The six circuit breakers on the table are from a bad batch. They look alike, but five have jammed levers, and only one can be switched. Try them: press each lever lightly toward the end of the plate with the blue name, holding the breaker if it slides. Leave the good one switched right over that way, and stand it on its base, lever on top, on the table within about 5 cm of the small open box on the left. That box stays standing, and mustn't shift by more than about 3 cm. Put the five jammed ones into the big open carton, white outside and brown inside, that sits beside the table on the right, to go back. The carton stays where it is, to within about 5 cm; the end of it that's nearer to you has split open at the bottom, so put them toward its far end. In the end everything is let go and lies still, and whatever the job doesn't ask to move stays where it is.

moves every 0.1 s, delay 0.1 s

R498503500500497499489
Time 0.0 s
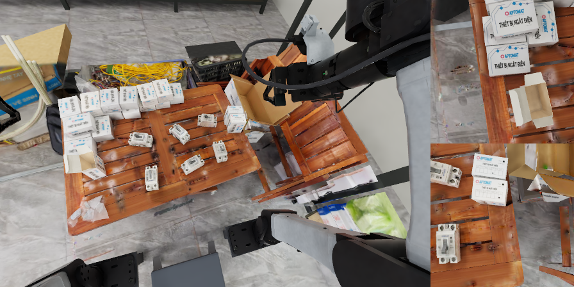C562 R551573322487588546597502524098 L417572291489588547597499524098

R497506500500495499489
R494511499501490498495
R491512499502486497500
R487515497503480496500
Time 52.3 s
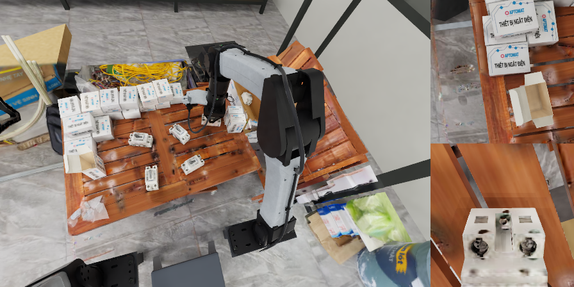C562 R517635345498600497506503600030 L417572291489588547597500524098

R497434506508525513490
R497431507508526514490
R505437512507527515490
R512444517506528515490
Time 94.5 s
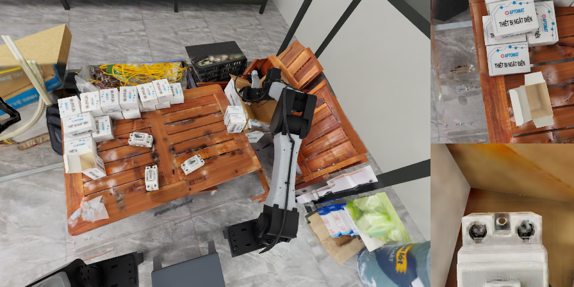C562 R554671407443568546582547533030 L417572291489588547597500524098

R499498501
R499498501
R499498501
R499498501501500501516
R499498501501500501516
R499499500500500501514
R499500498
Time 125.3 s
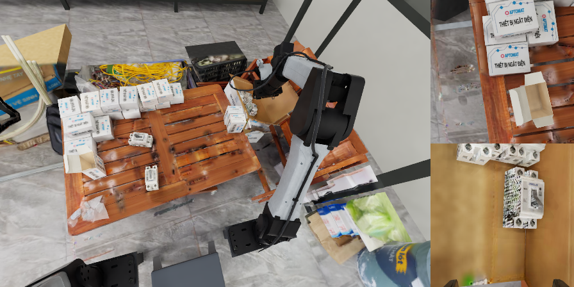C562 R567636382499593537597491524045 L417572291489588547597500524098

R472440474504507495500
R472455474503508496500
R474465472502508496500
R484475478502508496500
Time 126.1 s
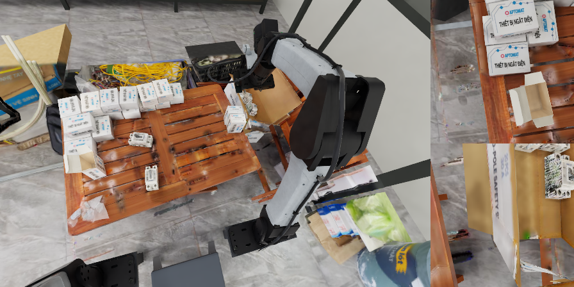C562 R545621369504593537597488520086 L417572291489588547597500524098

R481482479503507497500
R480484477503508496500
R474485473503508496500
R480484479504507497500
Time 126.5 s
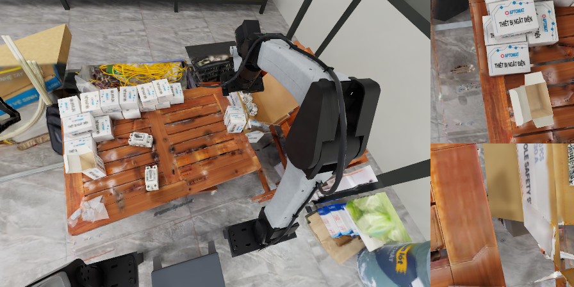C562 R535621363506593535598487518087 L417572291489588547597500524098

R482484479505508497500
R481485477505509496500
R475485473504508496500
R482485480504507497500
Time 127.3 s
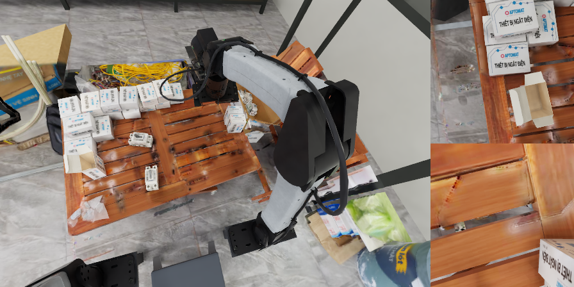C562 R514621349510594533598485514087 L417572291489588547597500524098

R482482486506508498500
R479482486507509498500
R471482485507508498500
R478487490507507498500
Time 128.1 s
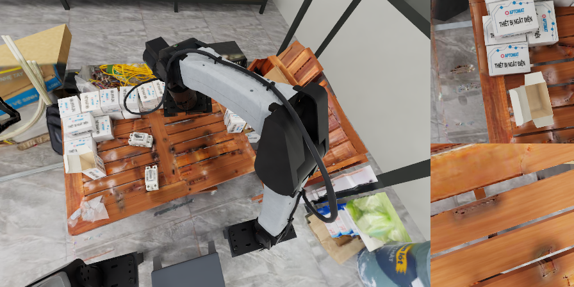C562 R495619336514594531598482509087 L417572291489588547597500524098

R478490491506507499500
R476490489506508498500
R469491485507507498500
R476492490507506499500
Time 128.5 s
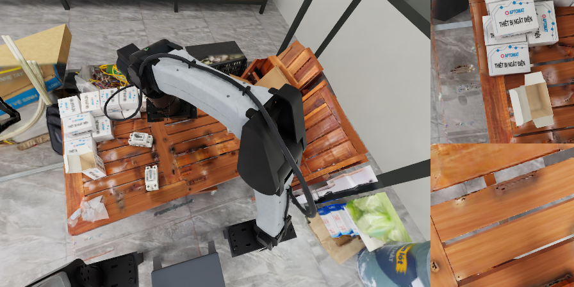C562 R485619330516594530598481506087 L417572291489588547597500524098

R477493491507507499500
R476493490506507498500
R469495487507507498500
R476495490507505499500
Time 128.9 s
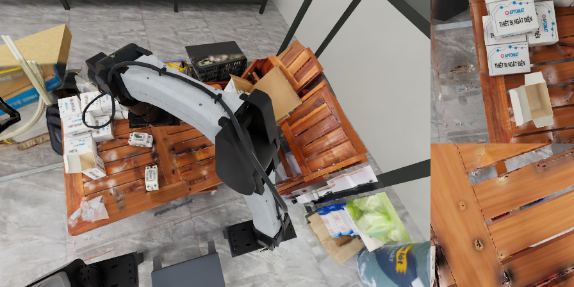C562 R475620325518594529598480503087 L417572291489588547597500524098

R480502493507505500500
R484506497507506499500
R485509499506505499500
R485509497506504498500
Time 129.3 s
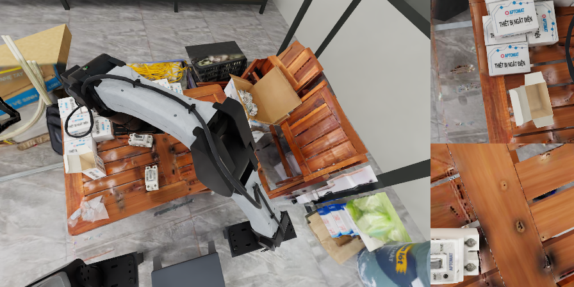C562 R467625321519594529598480500087 L417572291489588547597500524098

R490503499506503499500
R494500502506503500500
R497500505506502500500
R499501506506502499500
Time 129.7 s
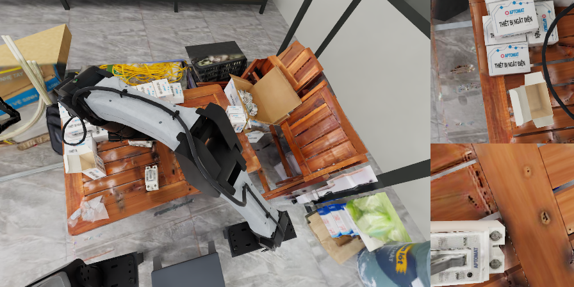C562 R465629320520594529598480499087 L417572291489588547597500524098

R499503505506502499500
R500503505506501498500
R501504504505501498500
R502505503505501497500
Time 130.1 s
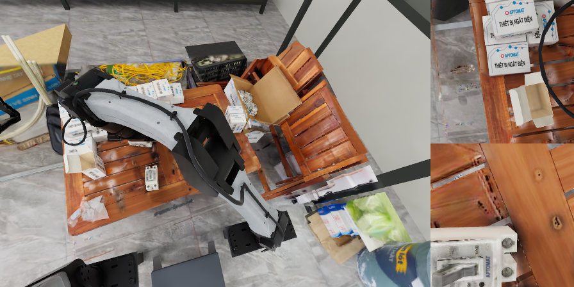C562 R463631320518594530598481498087 L417572291489588547597500524098

R503505503505501497500
R504503502505501496500
R505501502505501496500
R505499502505501496500
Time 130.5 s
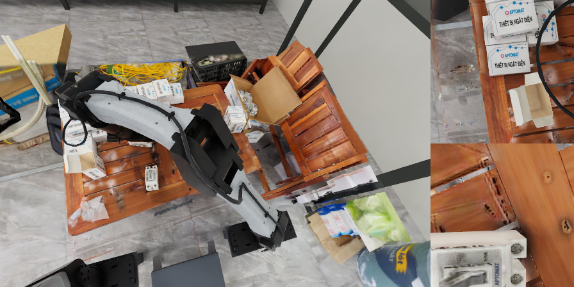C562 R462632321518594530598481498087 L417572291489588547597500524098

R505498502505501497500
R505497502505501497500
R506497502505500497500
R505497502505500497500
R506497502505500497500
R505495503505500497500
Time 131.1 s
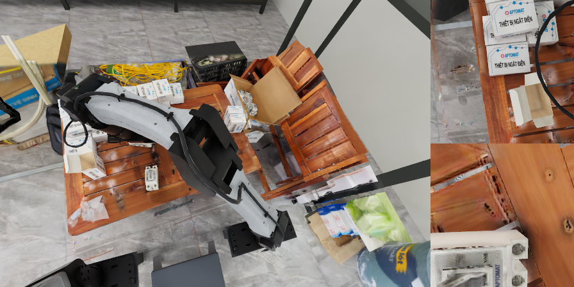C562 R463633321519594530598481498087 L417572291489588547597500524098

R505495502505500497500
R505494503505500497500
R505494503505500497500
R505494503505500497500
R505494502505500497500
R505494503505500497500
R504495502504500498500
R504495502504501498500
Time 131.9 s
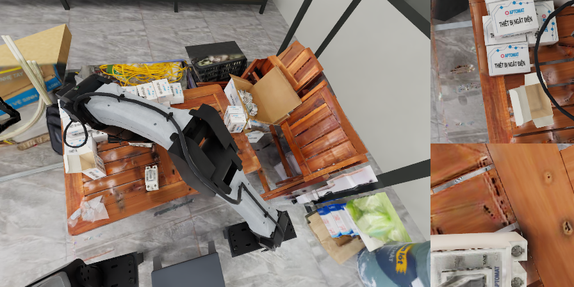C562 R463633321519593531598481498087 L417572291489588547597500524098

R504495502504501498500
R504495502504501498500
R503495502504500498500
R503495502504500498500
R503495502504500498500
R503495502503501498500
R503495502503501498500
R502496502503501499500
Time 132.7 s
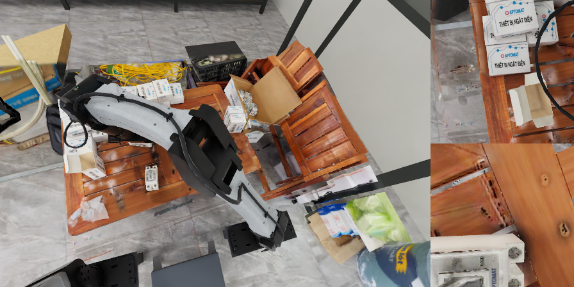C562 R463633321521593531598479497087 L417572291489588547597500524098

R500496502503500500500
R500496502
R499495502
R498494503503501499500
R496494504503501500500
R497495504503501501500
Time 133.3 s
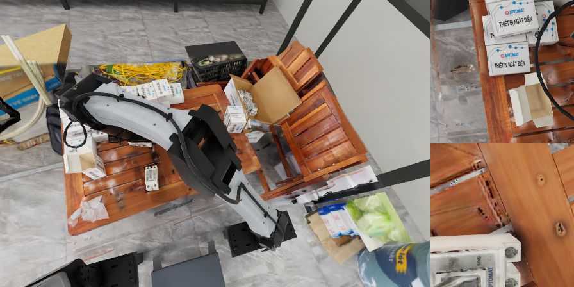C562 R463632321521593532598479497087 L417572291489588547597500524098

R498497502
R499498501
R500498501
R501498501
R501498501
R501498501
R501498501
R501498501
R501498501
R501498501
R501498501
R501498500
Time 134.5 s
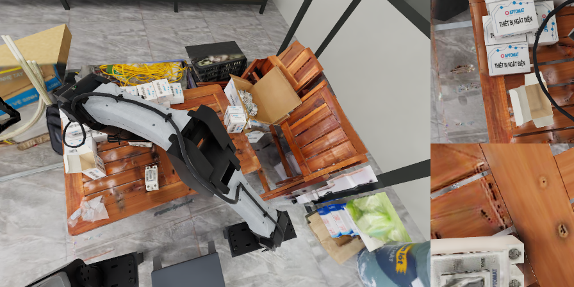C562 R463633321521592533598479496087 L417572291489588547597500524098

R501497500
R500497500
R500497500
R500497500
R500497500
R500497501
R500497501
R500497501
R500497500
R500497500
R500497500
R500497500
R500497500
R500497500
R500497500
R500497500500500500491
R500497500500500500491
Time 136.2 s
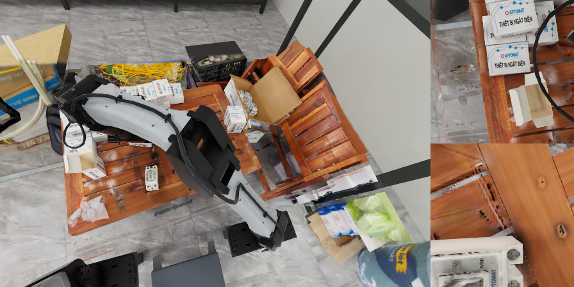C562 R463633321522592533598479496083 L417572291489588547597500524098

R500497501501500500486
R499497501501500501490
R500497501500500500489
R500497500500500500493
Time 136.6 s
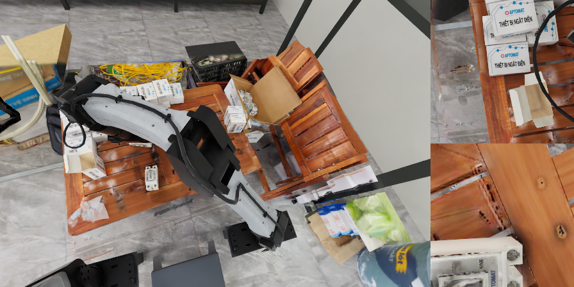C562 R463633321522592533598478496066 L417572291489588547597500524098

R500497500500500500491
R499497501500500501494
R499497501500500501490
R499497501500500501493
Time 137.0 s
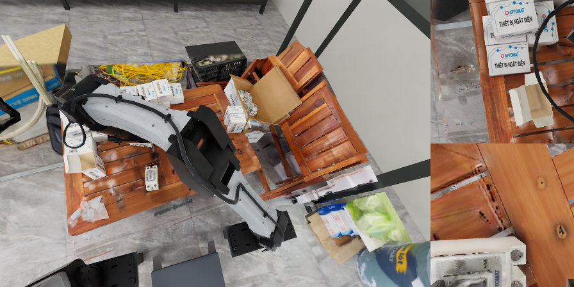C562 R463633321522592533598478496054 L417572291489588547597500524098

R500497500500500500491
R500497500500500500493
R499497501
R499497501
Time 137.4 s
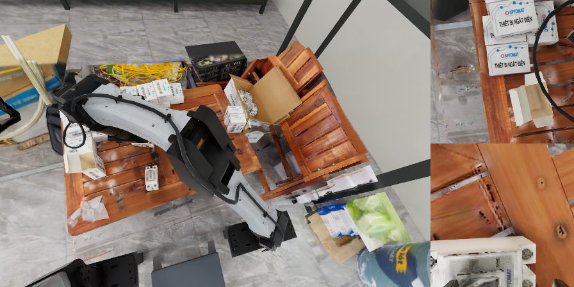C562 R463633321522592533598478496045 L417572291489588547597500524098

R499497501
R499497501
R499497501
R499497501
R499497501
R499497501
R499497501
R499497501
R499497501
R499497501
R499497501
R499497501
R499497501
R499497501
R499498501
R499498501
R499498501
R499498501
hold
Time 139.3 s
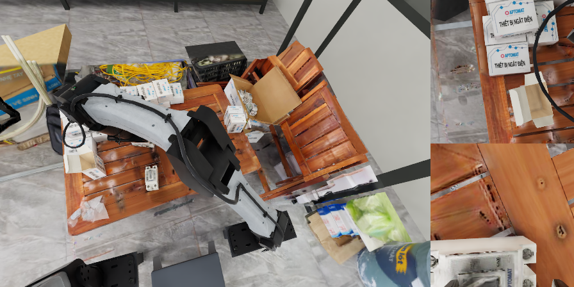C562 R463632322521592533598479496045 L417572291489588547597500524098

hold
hold
hold
hold
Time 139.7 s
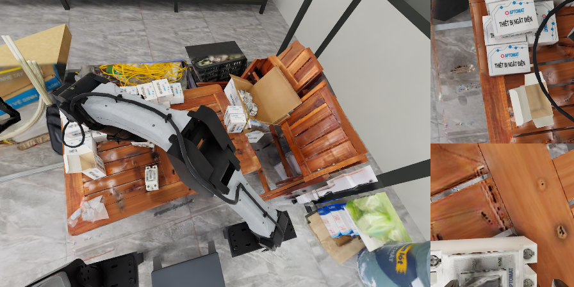C562 R463632322521592534598479496045 L417572291489588547597500524098

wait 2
R501495500
R501489500
R499491501496481494517
R498496501492462487517
R500500500488446480508
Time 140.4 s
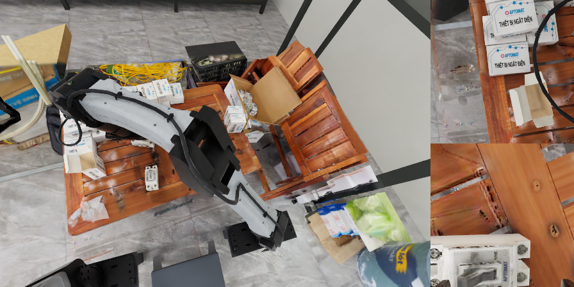C562 R463629322521592534597475508061 L417572291489588547597500524098

R500500500486437477500
R500500500485433475500
R501500500485431474500
R500500500484430474500
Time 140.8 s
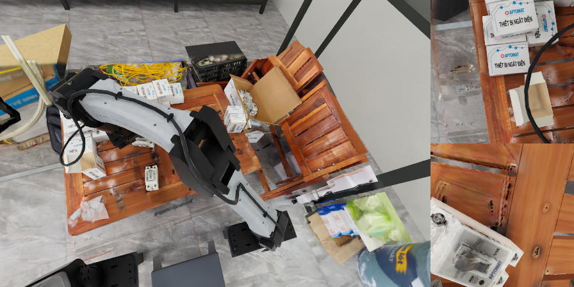C562 R463629322521592534567462564061 L417572291489588547597500524098

R501500500484430474500
R499504500487447487500
R498508500489465500500
R501509496488478509500
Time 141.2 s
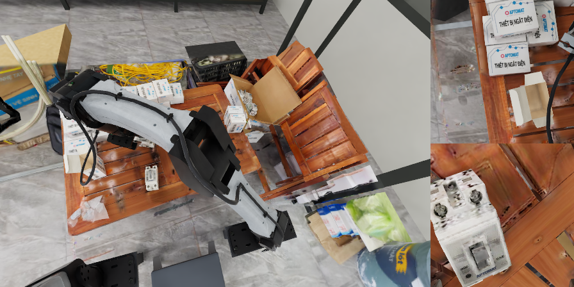C562 R461633322517593534516464592061 L417572291489588547597500524098

R504502496486486516500
R503498497486489520500
R502500494485490521500
R500504490485490520500
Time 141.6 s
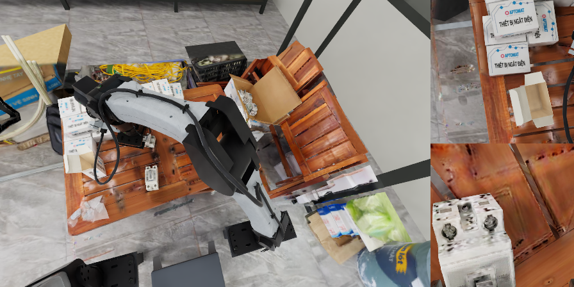C562 R461635324497596526512474596061 L417572291489588547597500524098

R500506488485490519500
R499502488487492516500
R499499489488492515500
R497497491489493517500
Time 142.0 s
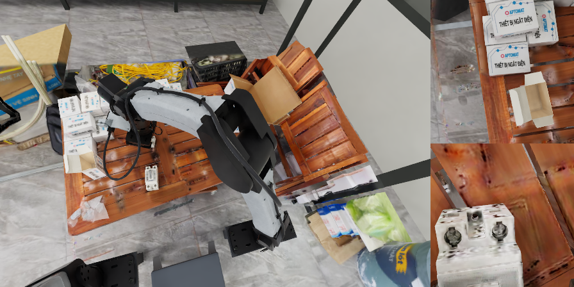C562 R461640323482597515510486599061 L417572291489588547597500524098

R498496491490493516500
R500496491491493515500
R499495491492493515500
R499493491493494512500
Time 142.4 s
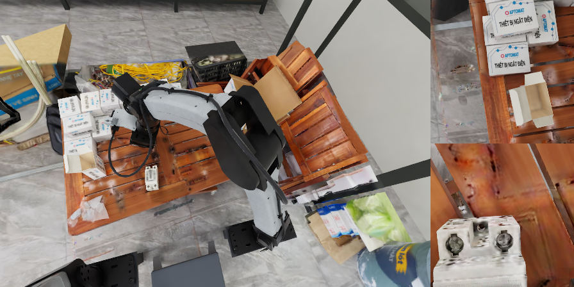C562 R461642323469595508508494600061 L417572291489588547597500524098

R500490491495496508500
R499489493497496507500
R500489494498497506500
R500489494498497505500
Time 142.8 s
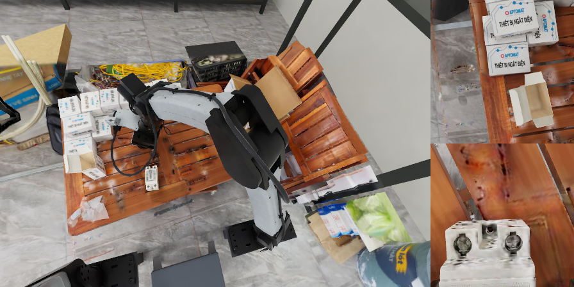C562 R460643322466594504506498600061 L417572291489588547597500524098

R501489495498498505500
R501489495499498505500
R501489496499498505500
R501489496499498505500
R501489496499498505500
R501489496499498505500
R501489495498498504500
R501489495498498504500
R501489496499498505500
R501489496499498505500
R501489496499498505500
R501489496499498504500
R501489496499498504500
R501489496499498505500
R501489496499498505500
R501489496499498504500
R501489496499498504500
R501489496499498505500
R501489496499498505500
R501489496498498504500
R501489496498498504460
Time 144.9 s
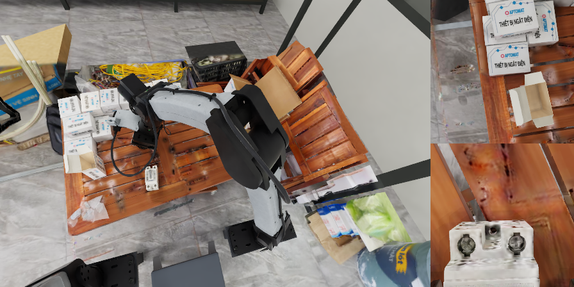C562 R460643322466594504506498600061 L417572291489588547597500524098

R501489496499498505460
R500489496499498505460
R500489497499498505470
R500489497499498505470
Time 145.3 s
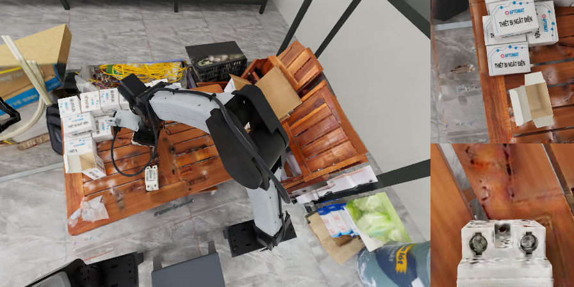C562 R461643322466594504506498600031 L417572291489588547597500524098

R500489497499498505470
R501481497499498505490
R502474497499498505490
R508462501498503505490
R512453507498507506490
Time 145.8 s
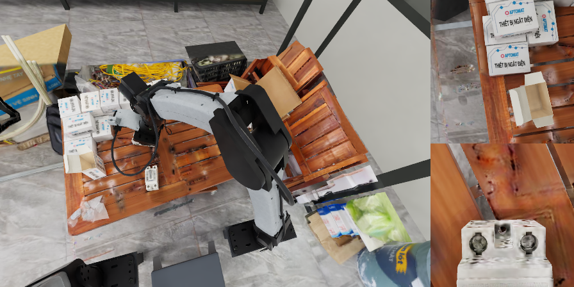C562 R463640321466594502506500600031 L417572291489588547597500524098

R517441515498513509490
R519431520498518511490
R527431523498521511490
R532435525497522511490
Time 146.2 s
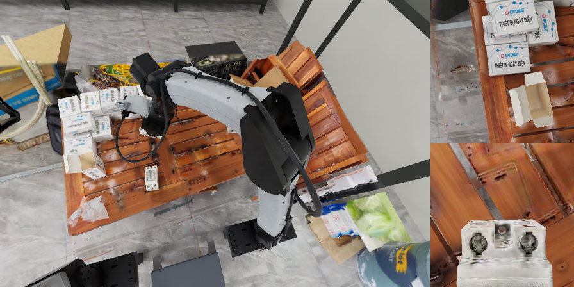C562 R472624326464593505522503598031 L417572291489588547597500524098

R534451525497520510490
R532465524497517509490
R531475520497515508490
R518480512498509507490
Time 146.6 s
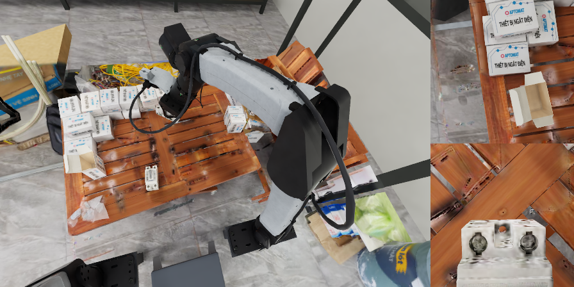C562 R485615334462592510541507591031 L417572291489588547597500524098

R520483512498509507490
R524486513498510507490
R533489517497513508490
R525490511498510506490
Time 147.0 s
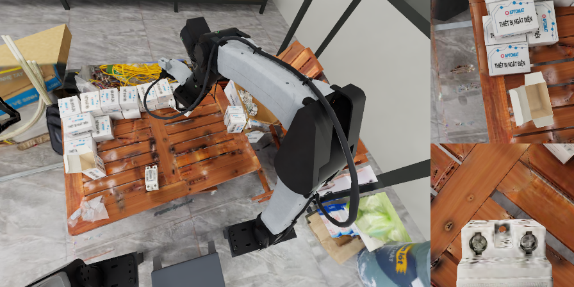C562 R494613341460591513552510585031 L417572291489588547597500524098

R524494508497509506490
R526497510496510506490
R532498513496512507490
R525498509497510506490
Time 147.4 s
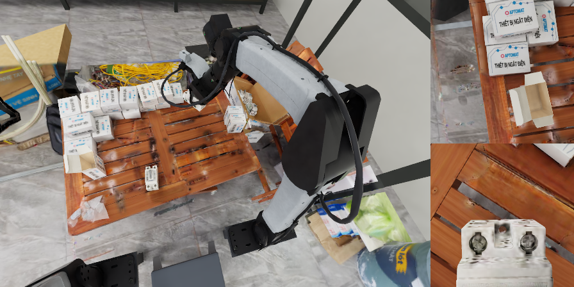C562 R504612347459590516561513578030 L417572291489588547597500524098

R523499508497509506490
R525499510497510506490
R532499515496512507490
R524500511497510506490
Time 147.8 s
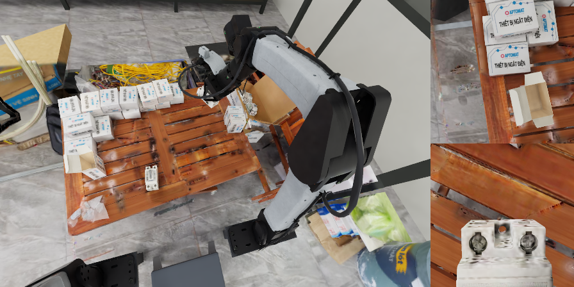C562 R515613351459589519570516570030 L417572291489588547597500524098

R522501512497509506490
R524503514496510506490
R531504519496512507490
R522503516496510506490
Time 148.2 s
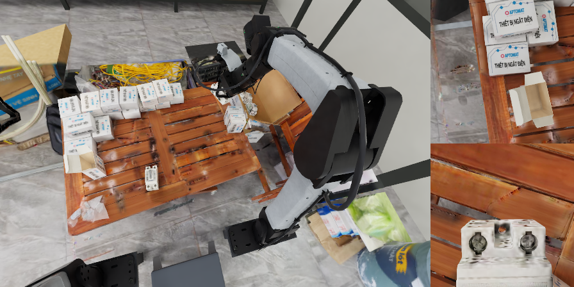C562 R525613356460589523577519561030 L417572291489588547597500524098

R521503516496509506490
R523501518496510506490
R531502523497512507490
R523502517497510506490
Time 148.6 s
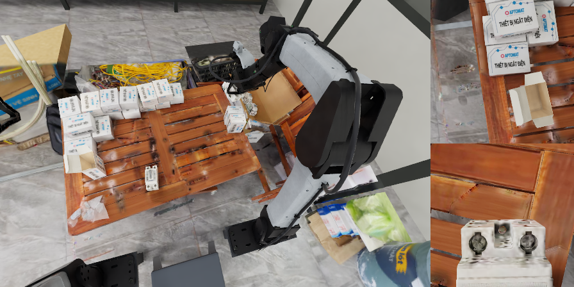C562 R535614361460588525583523551030 L417572291489588547597500524098

R522503516497510506490
R523502518497510506490
R531503523497513507490
R524503517497510506490
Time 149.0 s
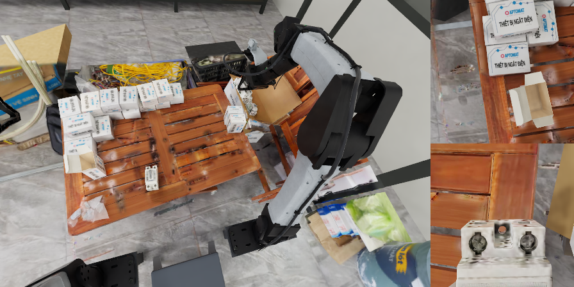C562 R544615367462588527588526540030 L417572291489588547597500524098

R523506517497510506490
R523508519497511507490
R529510523497513507490
R523509516497510506490
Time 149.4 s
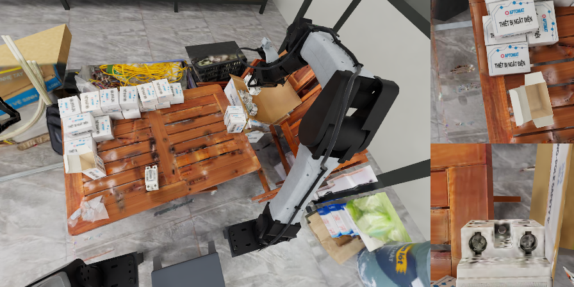C562 R554617373463588530591529529030 L417572291489588547597500524098

R519515516498508506490
R517520519498506506490
R522526523498507506490
R517521517499506505490
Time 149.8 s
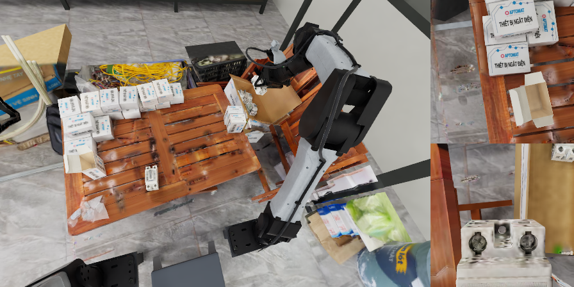C562 R562623378463588530593532521030 L417572291489588547597500524098

R512524514500504504490
R507527516501501504490
R507537517500500504490
R506532512499500504490
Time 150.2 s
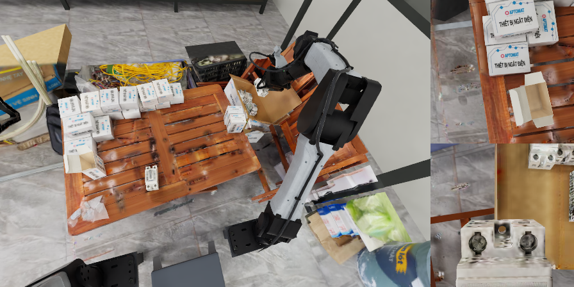C562 R566632382464588531593532518030 L417572291489588547597500524098

R505532510500500503490
R503530514502500503490
R502538514502499503490
R501534507499499504490
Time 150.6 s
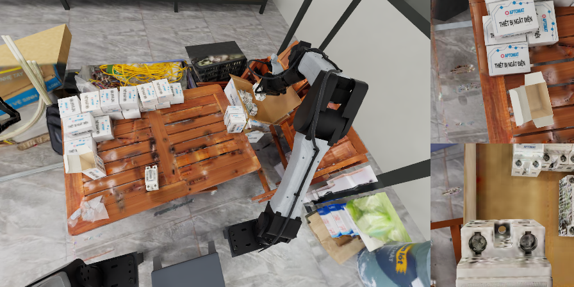C562 R567642386464588532593532518030 L417572291489588547597500524098

R499536506499499504490
R498535510501499503490
R497541512501499503490
R496533506499499504490
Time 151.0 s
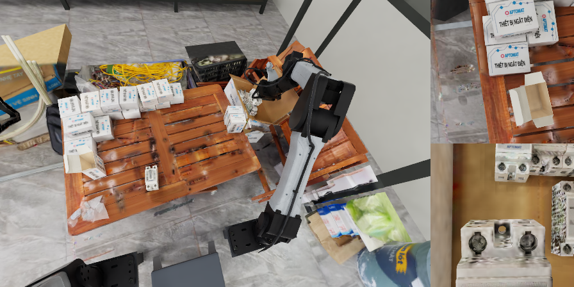C562 R568653389464588532593532518030 L417572291489588547597500524098

R492532507499499504490
R489527511501499503490
R488527512502500503490
R487527508500500503490
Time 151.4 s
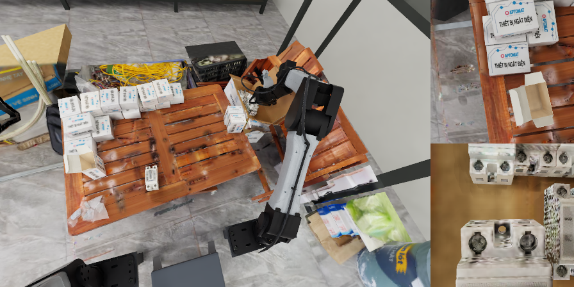C562 R568663391464588532593532517030 L417572291489588547597500524098

R486522505499499503490
R486519505500499503490
R488515506501499503490
R489514505
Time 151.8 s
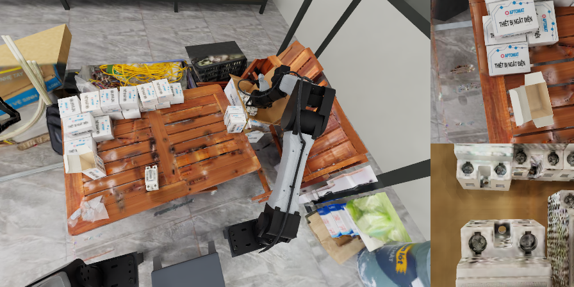C562 R566668392463588532593532517030 L417572291489588547597500524098

R489514504500500503490
R489514504
R488513504
R488514504
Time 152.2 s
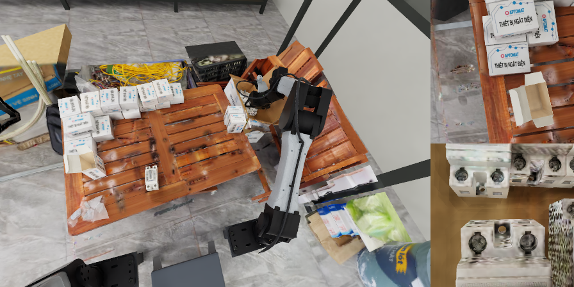C562 R565671393463587532593533517030 L417572291489588547597500524098

R489512503
R491509503
R492506503
R493505503
